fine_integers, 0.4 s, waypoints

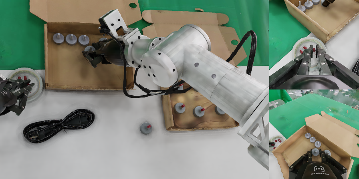R 519 70 24, 40 31 -87, 61 -79 0, 31. L 416 245 32, 48 -51 -71, -72 -69 0, 8. Camera 141 210 865, 28 -28 -92, -11 -96 26
51902,6983,2375,-27274,-9362,-7316,3147,41579,24500,3221,24441,-10448,10031,785

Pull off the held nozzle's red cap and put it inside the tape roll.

52449,6951,2286,-27249,-9415,-7413,4696,41918,24410,3208,24472,-10377,10168,2285
